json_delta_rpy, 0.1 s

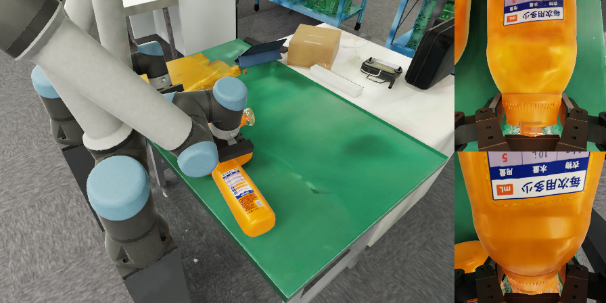R 300 -155 130, 4 24 -97, -99 16 1, 50. L 311 163 39, 1 -37 -93, -100 -1 0, 50. Camera -57 -705 801, 41 59 -70, 82 -57 0

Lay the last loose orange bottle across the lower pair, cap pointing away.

{"right": {"position": {"x": 3.8, "y": 0.8, "z": 0.4}, "rotation": {"roll": 0.0, "pitch": 0.1, "yaw": -2.1}, "grip": 0.13}, "left": {"grip": 0.13}}
